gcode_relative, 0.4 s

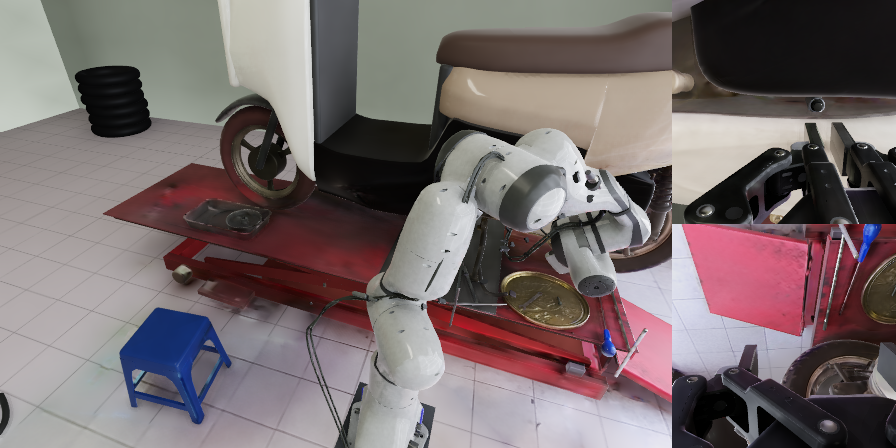R 348 -382 397, 49 1 -87, 0 100 2, 89. L 597 -37 321, 100 0 -6, 0 -100 4, 16. Camera -527 258 900, 78 31 -54, 37 -93 0

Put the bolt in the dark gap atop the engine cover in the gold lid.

T2 G91 G1 X0.1 Y0.0 Z0.9 A0.0 B0.0 C0.0 S16.2
